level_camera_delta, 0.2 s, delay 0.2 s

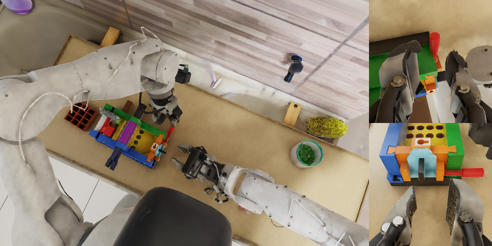R -22 974 115, -86 28 43, 45 0 89, 33. L -45 962 211, 11 93 -36, 87 -26 -42, 25. Camera 1060, 0 98 21, 100 0 0

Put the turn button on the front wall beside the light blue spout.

R548503530494522486522 L510444512522506483502
